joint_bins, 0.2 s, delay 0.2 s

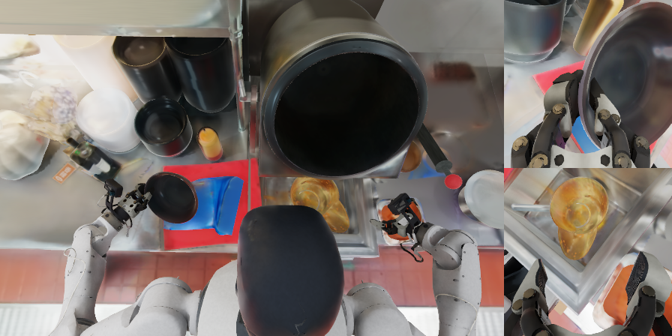R joints -138 -40 148 -119 -9 -43 54, 300 -390 184, 55 53 -65, 63 -77 -11, 97. L joints 125 -34 -113 -93 20 -49 0, 369 409 161, 77 -61 -19, -52 -78 36, 6. Camera 74 49 1256, 33 0 -94, 2 -100 1

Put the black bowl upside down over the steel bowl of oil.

134 119 115 122 119 118 116 205 118 127 145 124 152 130 154 0
